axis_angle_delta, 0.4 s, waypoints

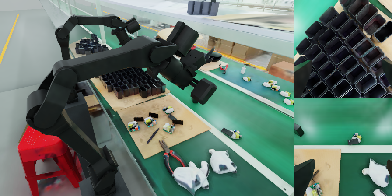R 353 -305 280, 75 0 -66, -1 -100 -1, 86. L 387 216 196, 40 -8 -91, -69 -68 -24, 86. Camera -23 -642 568, 41 72 -56, 87 -50 -1

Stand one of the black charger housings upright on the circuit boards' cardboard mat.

left position: -0.4 -6.2 -5.8; rotation: 0.32 0.37 -0.87 35.1
